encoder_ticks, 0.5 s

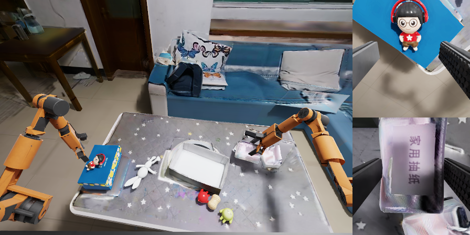R joints 145 -64 -106 -39 49 90 -80, 587 -393 105, 12 35 -93, 94 -35 -1, 68. L joints -116 -75 108 -100 -25 118 32, 487 440 204, 2 -2 -100, -82 -58 0, 71. Torso joints 30. Base. Camera 58 1 879, 71 1 -71, 1 -100 -1
3699,1318,845,1605,2606,3068,1142,68,726,1196,3271,910,1761,3394,2410,71,30,0,0,2048

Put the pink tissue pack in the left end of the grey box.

3587,1225,872,1290,2450,3081,1687,63,726,1196,3271,910,1761,3394,2410,73,30,0,0,2048
